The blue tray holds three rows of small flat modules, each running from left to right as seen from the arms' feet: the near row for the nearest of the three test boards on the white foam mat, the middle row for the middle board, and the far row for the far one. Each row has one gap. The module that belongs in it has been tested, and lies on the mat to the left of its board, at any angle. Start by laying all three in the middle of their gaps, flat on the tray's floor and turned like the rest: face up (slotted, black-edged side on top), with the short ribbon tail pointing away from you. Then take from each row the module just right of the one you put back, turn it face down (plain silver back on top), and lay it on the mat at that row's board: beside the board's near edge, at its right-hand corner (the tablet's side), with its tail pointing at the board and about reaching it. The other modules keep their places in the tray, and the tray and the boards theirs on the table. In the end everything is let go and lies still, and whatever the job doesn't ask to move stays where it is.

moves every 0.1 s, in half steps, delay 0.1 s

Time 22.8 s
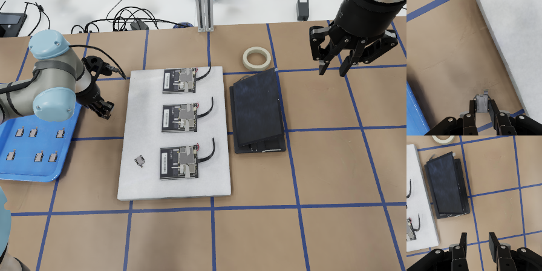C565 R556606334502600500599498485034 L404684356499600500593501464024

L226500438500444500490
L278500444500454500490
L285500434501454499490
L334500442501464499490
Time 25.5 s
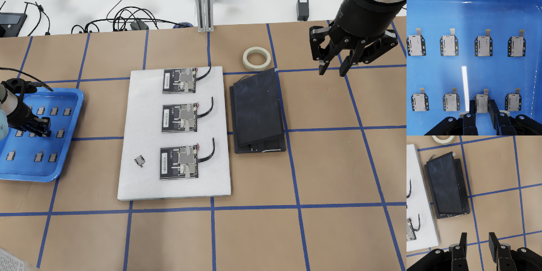C565 R556606334502600500599498485034 L356692344499600500600501497024

L501506501499500499510
L500504500499500499510
L500490500500500500510
L500478500
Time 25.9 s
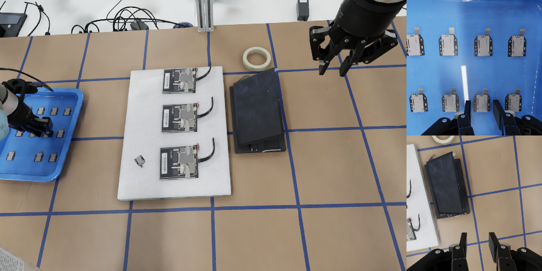C565 R556606334502600500599498485034 L357692344500600500600500497035

L500466500
L499454501
L499450501
L499452501
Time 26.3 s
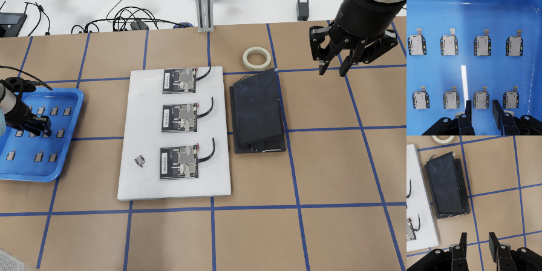C565 R556606334502600500599498485034 L357690344500600500600500497034

L500462500
L500474500
L500482500
L500490500
